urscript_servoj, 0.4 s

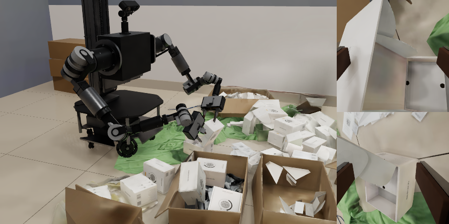R joints 138 -88 -124 -67 53 76 45, 608 -34 196, 19 62 -76, -15 -75 -64, 52. L joints -120 -78 139 -97 -58 66 53, 593 107 248, 5 -74 -67, -96 14 -23, 74. Torso joints 40. Base. Camera 1174 -1583 947, -43 84 -34, 89 45 0
servoj([2.4068, -1.5320, -2.1661, -1.1713, 0.9267, 1.3258, 0.7859]) # right
rq_move(76) # right
servoj([-2.0886, -1.3579, 2.4304, -1.6967, -1.0062, 1.1571, 0.9237]) # left
rq_move(0) # left
set_torso([0.040])
set_base([0.000, 0.000, 0.0000])

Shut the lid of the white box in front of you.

servoj([2.4068, -1.5319, -2.1657, -1.1715, 0.9267, 1.3263, 0.7868]) # right
rq_move(0) # right
servoj([-2.0161, -1.2653, 2.4730, -1.8554, -0.9659, 1.1281, 1.0941]) # left
